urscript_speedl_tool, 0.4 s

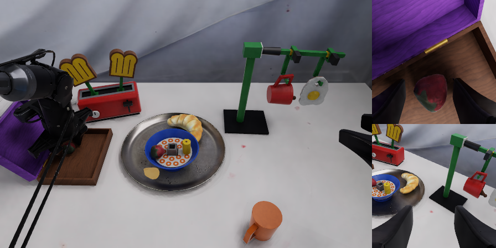R 242 250 250, -48 32 81, 84 -10 53, 41. L -306 472 424, -22 97 13, 51 0 86, 47. Camera 497, -1 68 73, 100 1 0

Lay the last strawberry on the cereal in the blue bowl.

speedl(in_tool([0.000, 0.000, 0.000, 0.00, 0.00, 0.00]), a=5) # right
rq_move(147) # right
speedl(in_tool([0.000, 0.001, -0.001, 0.00, 0.00, 0.01]), a=5) # left
rq_move(140) # left
